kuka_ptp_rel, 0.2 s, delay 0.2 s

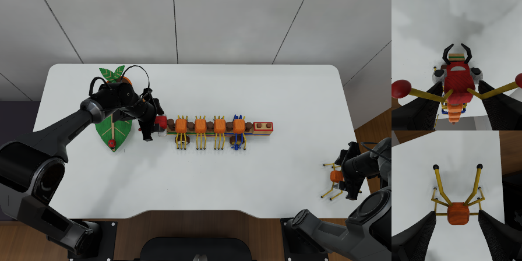R joints -46 82 -38 0 49 64, 157 -451 96, 2 0 -100, -96 28 -2, 69. L joints -22 105 -69 -20 47 -104, 333 103 119, 7 -39 -92, 100 4 5, 55. Camera -1 -1 854, 38 -1 -93, -2 -100 1

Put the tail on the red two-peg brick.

R: PTP_REL {A1 0.12, A2 -0.09, A3 0.13, A4 -0.03, A5 0.00, A6 0.12}
R: GRIP(69.0)
L: GRIP(55.4)
